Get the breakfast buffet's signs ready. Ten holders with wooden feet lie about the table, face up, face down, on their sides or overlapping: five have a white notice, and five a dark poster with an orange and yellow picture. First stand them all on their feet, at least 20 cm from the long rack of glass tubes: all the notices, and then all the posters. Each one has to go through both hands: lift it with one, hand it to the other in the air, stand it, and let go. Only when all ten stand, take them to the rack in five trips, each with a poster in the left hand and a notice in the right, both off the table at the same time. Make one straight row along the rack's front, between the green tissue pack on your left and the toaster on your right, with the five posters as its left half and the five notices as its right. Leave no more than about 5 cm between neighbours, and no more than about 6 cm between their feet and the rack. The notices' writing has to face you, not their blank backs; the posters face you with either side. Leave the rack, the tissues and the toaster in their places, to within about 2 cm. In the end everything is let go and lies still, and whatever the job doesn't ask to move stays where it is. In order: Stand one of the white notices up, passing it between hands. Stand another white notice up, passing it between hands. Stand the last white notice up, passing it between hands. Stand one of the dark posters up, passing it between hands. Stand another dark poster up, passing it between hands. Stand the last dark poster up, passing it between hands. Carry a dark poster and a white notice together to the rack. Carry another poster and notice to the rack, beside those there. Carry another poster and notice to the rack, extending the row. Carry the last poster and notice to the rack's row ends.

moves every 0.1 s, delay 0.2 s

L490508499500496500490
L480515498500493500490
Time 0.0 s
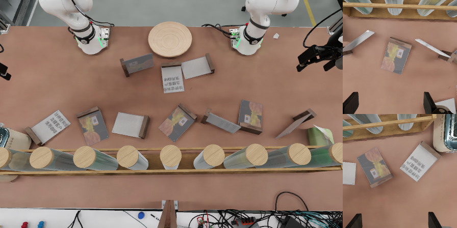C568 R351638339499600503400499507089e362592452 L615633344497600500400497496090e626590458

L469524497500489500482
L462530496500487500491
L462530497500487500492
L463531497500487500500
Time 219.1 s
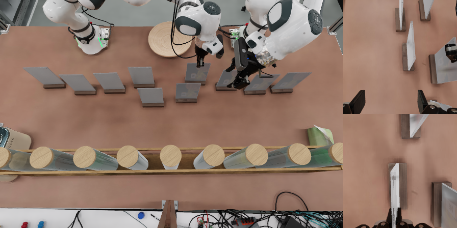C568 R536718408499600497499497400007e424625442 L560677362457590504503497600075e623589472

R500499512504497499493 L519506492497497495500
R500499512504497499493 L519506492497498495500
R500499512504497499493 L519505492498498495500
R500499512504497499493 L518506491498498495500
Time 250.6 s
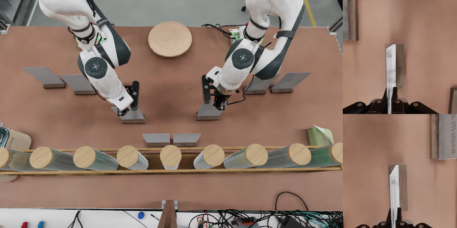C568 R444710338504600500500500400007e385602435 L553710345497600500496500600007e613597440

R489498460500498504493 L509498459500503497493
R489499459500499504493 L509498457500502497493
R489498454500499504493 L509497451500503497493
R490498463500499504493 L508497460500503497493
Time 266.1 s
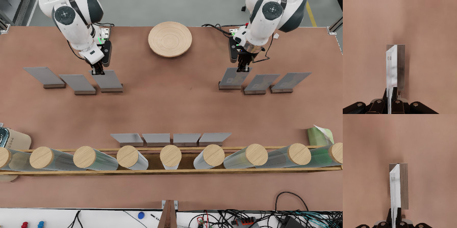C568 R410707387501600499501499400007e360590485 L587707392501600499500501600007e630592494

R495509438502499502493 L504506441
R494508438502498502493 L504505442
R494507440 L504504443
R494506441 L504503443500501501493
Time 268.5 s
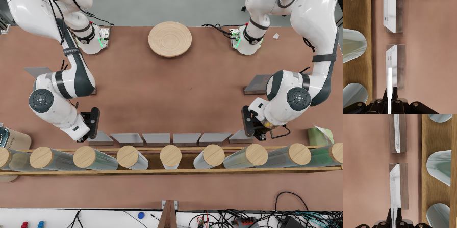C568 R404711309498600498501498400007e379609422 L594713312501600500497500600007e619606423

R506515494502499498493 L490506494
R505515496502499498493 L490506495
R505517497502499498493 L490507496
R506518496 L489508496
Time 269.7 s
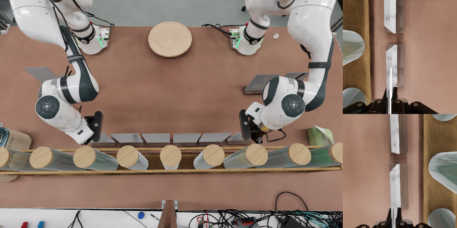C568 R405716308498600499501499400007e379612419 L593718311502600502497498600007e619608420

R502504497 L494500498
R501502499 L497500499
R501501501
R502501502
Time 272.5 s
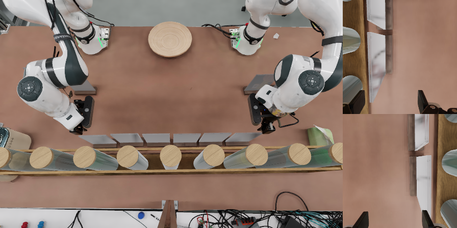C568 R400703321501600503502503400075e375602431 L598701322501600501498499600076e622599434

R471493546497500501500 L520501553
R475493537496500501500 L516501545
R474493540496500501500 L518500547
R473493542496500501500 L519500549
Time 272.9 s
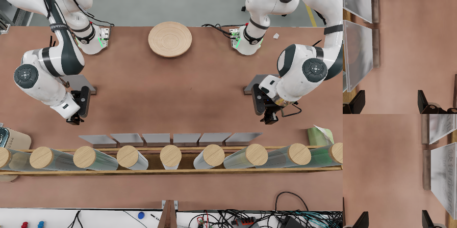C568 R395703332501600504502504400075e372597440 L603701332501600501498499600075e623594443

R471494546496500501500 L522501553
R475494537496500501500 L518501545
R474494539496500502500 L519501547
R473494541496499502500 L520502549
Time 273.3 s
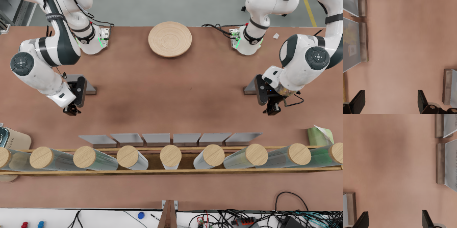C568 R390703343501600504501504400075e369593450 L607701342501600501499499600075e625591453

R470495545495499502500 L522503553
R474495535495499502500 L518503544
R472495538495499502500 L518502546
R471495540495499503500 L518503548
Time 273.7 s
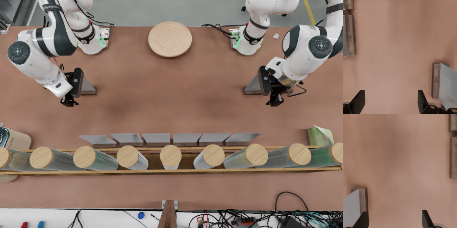C568 R386703353502600505501505400075e366590459 L613701353502600502499498600075e626589463

R469496544495499503500 L520504552
R473496535495499503500 L516504544
R471496537494499504500 L517504545
R470497538494499504500 L518504547
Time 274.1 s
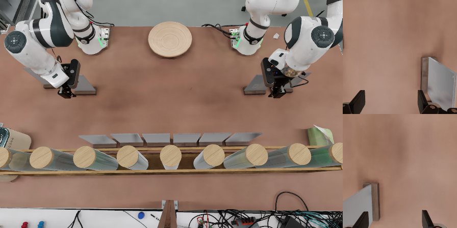C568 R381703364503600505501505400075e363589470 L618701363502600502499498600075e627589473

R469498541495499504500 L519505549
R472498534495499504500 L516505543
R474497532494499504500 L515505541
R476497528494499504500 L513505537
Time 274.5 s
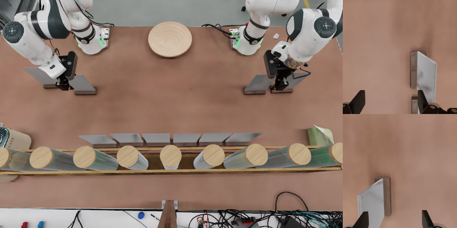C568 R376703374503600505501505400075e361590480 L622701373501600502498498600075e627590483

R477497525495499504500 L512505534
R478497522495498504500 L511505531
R479497518495498504500 L510504528
R481496516495499504500 L509504525
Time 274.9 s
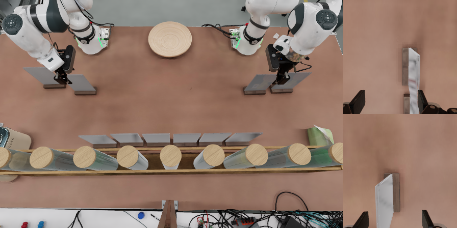C568 R372704382503600504500504400075e359591489 L626702380501600501498499600075e628591492

R482496514495499504500 L508504523
R482496513496499504500 L508504523
R482496513496499504500 L508504522
R482496513496499504500 L509503522
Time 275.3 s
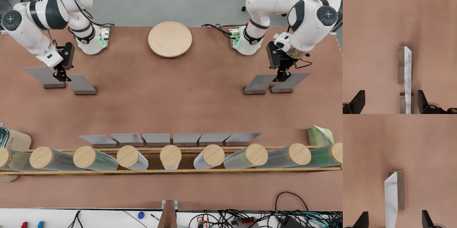C568 R370704386503600504501504400075e359592493 L627702384500600500498500600075e628593496

R483496511496499504500 L508503520
R485495508496499504500 L507503518
R486495506496499505500 L506503516
R486494505496499505500 L506503515
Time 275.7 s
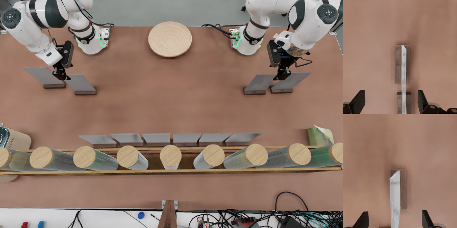C568 R369705388504600503501503400075e358593496 L628703386500600500498500600075e628593499

R487495504497499505500 L506503514
R487495504497499504500 L505502512
R489495504497500503500 L505501508
R493496504497500502500 L503500504
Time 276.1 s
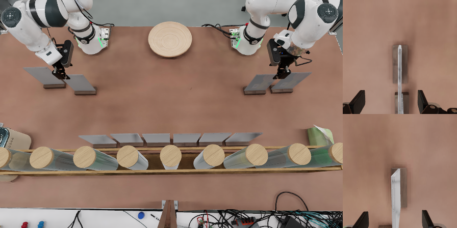C568 R368705388502600503502503400075e358593497 L628703388499600501498499600075e628594501

R496497503
hold
hold
R501501498 L499501498
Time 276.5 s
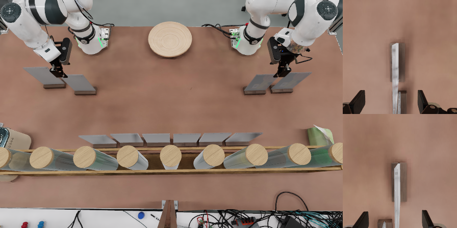C568 R365703390500600500503500400075e358594501 L630703390500600500498500600075e628595504

R501502497 L499501498
R501502497 L499501498
R501502497 L499501498
R501502497 L499501498
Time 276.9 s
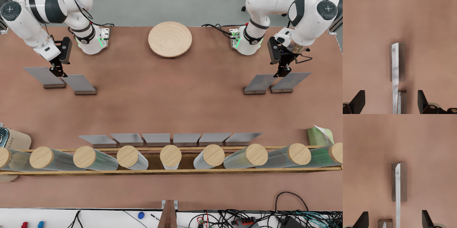C568 R365703390500600499502499400075e357595502 L630703390500600500498500600075e628595504

R501502497 L499501498
R501502497 L499501498
R501502497 L499501498
R500517496 L499515498
R498531496 L498529499
R498532497501501500500 L498530498
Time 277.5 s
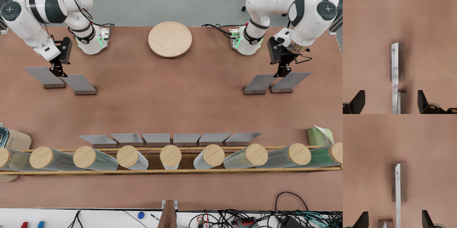C568 R365703390500600499502499400075e357595502 L630704390500600500498500600075e628595503

R497540498 L498539500
R497540498 L498540501
R497535498 L498535501
R498522499 L498523501
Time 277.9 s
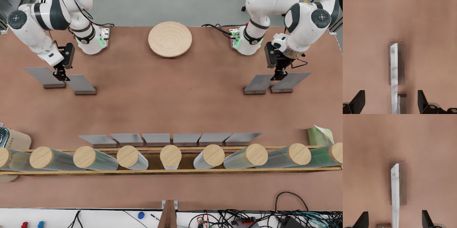C568 R365712389500600499501499400075e358593496 L629712390500600501499499600075e628593498

R499509500 L498510500
R500501500500500500460 L498502499498498500460
R500498499499500500460 L499498499497498500460
R500497499499500500460 L499498499497498500460
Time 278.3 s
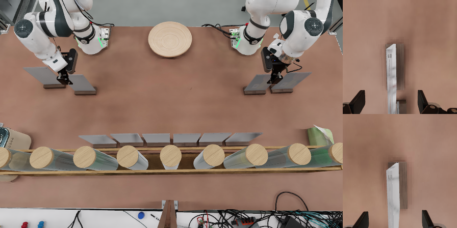C568 R364719389500600501501501400074e359591490 L629719390500600502499498600074e628591493

R500497499499500500460 L499498499497498500460
R500497499499500500460 L499498499497498500460
R500497499499500500466 L499498500498498500469
R500488499499500500479 L499489501498499500484
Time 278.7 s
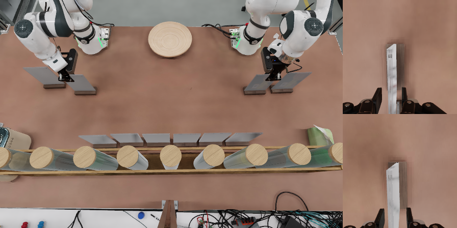C568 R364719389500600501501501400027e359591490 L629719390500600502499498600024e628591493

R500479500500500500493 L499480501498499500493
R500468500500500500493 L499470502498500500493
R501459501500500500493 L500460502499500500493
R501464503 L500465502
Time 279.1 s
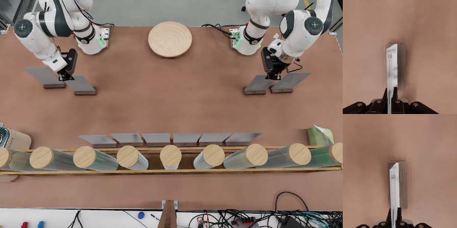C568 R364718388500600501501501400007e359591490 L629718390500600501498499600007e628592494

R502473504 L500474501
R502483506 L500485501
R502490507 L500492502
R502493507 L500494501
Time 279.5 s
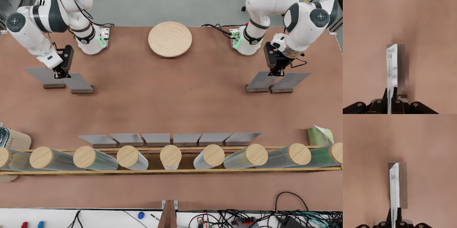C568 R364711387500600500500500400007e358592494 L629710390500600500498500600007e629594500

R502493507 L500494501
R502493505 L500494501
R502494503 L500494500
R501495502 L500495500
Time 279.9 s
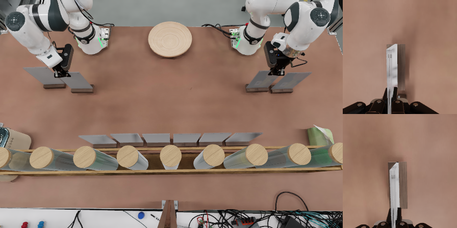C568 R364710388500600501501501400007e358592495 L629710390500600500498500600007e629594500

R501498501 L500497500
hold
R500503500
R500503500
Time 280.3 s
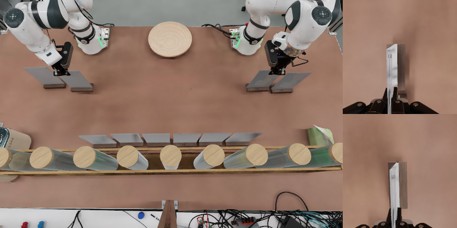C568 R364708388500600500501500400007e358593498 L629708390500600500498500600007e629594501

R500503500
R500502500
R500502499
R500502499
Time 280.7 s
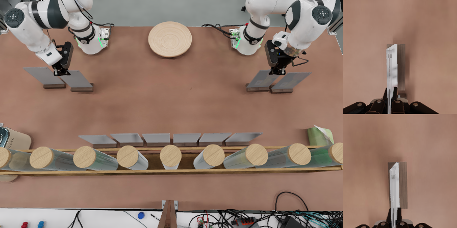C568 R364708389500600500501500400007e358593497 L629708390500600500498500600007e629594501

R500501498
R500501498
R500501498
R500501483 L500502486
R500501468 L501502471
R500501454 L501502457
R500503458 L501503458
R501506452 L502505453
R502508449 L502507449
R502507443 L502507444
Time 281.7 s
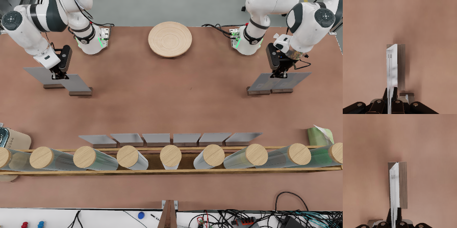C568 R364707381499600498501498400007e358591491 L629707383500600499498501600007e629592495

R502506453 L502507453
R503507451502500498493 L502507451
R503507450502500497493 L502507450
R504506445502500496493 L502506445
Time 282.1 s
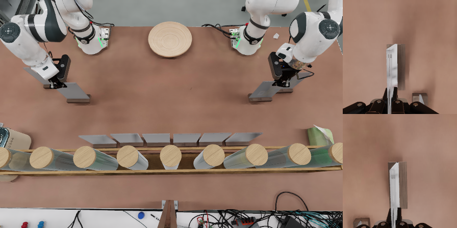C568 R364707369497600499501499400007e360589478 L630707372500600500497500600007e629590481

R504506455502499496493 L502506454
R503507452502499497493 L502508452
R502508451502498497493 L501509449
R503507447502498497493 L501508444
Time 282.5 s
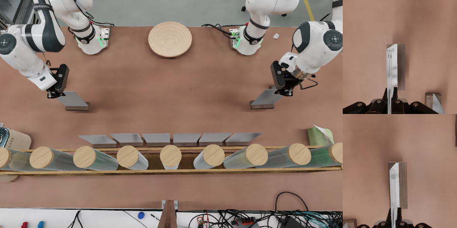C568 R364707357497600498500498400007e362590466 L630707360501600500497500600007e629589470

R502507457503498496493 L500508454
R502508455503498497493 L500509453
R501508454504498497493 L500509452
R501507449503498497493 L500508448
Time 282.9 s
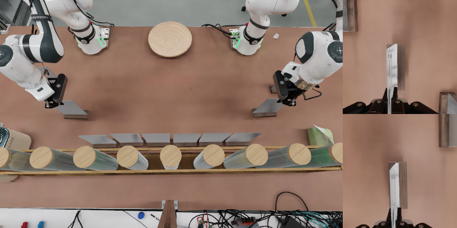C568 R365707345497600497499497400007e364591455 L631707348501600499497501600007e629590458

R501507459503498497493 L499507457502502502493
R501508456503498497493 L499509455502502502493
R501508455504497497493 L498510453502502502493
R501507449504497496493 L498509449502502502493
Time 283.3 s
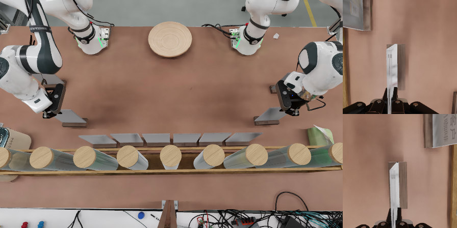C568 R365708333497600497499497400007e366594445 L632707337502600499497502600007e628593448

R500507458504498496493 L498509457502502502493
R500510455503498497493 L496512455502502503493
R499513456503498497493 L495514457502502503493
R500513457503498497493 L495515458502502503493
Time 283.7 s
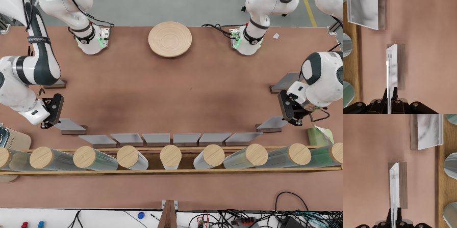C568 R366707322497600498500498400007e368599436 L632707326503600499496501600007e628596439

R500513465503498496493 L494514465502502503493
R502517472503497496493 L491519472502502504493
R504521479503497496493 L489522478502502504493
R505522484503497496493 L488523483501502504493
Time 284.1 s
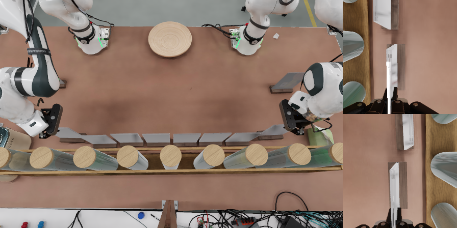C568 R366708312497600497499497400007e369604427 L632708316504600499497501600007e628600431

R506521487503498496493 L488523486501502504493
R504517490503498496493 L489519488501502504493
R503516492503498496493 L490518489500501504493
R502516494502498496493 L491517490500501504493
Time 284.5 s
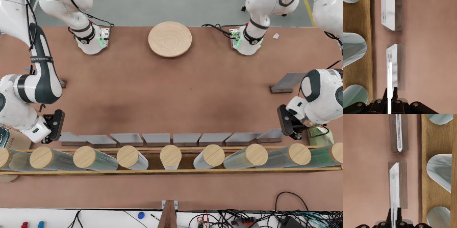C568 R367712308497600498500498400007e370607423 L631712313504600500497500600007e627603427

R503517496502498496493 L491519491500501504493
R503518496502498496493 L491520491500501504493
R503518496502498496493 L490520491500501504493
R502516495501498496493 L491518491499501504493
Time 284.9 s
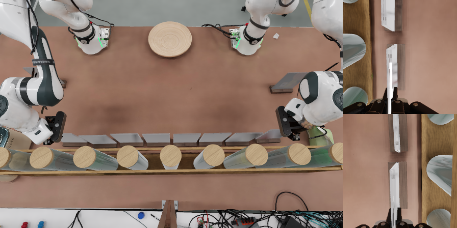C568 R368714308497600499500499400007e370608421 L631713313504600501498499600007e627604425

R501514494501498496493 L491515492499501504493
R500512494501499496493 L492513492499501504493
R500511494501499496493 L492512493500501504493
R500510494500499496493 L492512493500501504493
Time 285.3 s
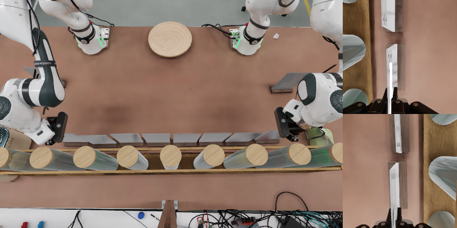C568 R368716308496600500500500400007e371609421 L630715312504600500498500600007e627604424

R500510494500499496493 L492512493500501504493
R499509494500498497493 L493511493500500504493
R499507495 L495508494500500504493
R500504496 L498504496
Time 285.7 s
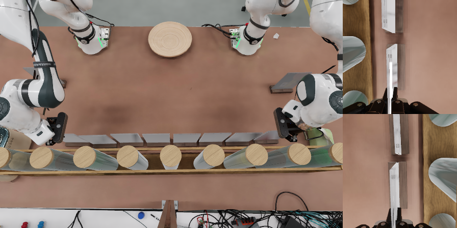C568 R368717308499600500500500400007e370609420 L629717312503600500498500600007e627605424

R501501498 L500500498
R502499499 L502498500
R502497501 L501498502
R501498502 L500498502
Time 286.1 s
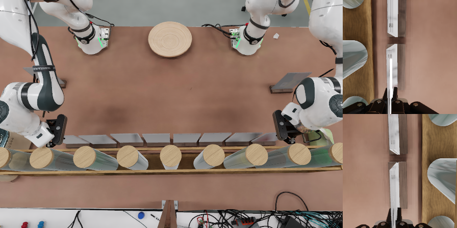C568 R368719306500600500501500400007e370611418 L628719310500600500498500600007e627606422

R500498502 L499499503
R500499503 L499499503
R499499503 L499499503
R500499503 L500499503
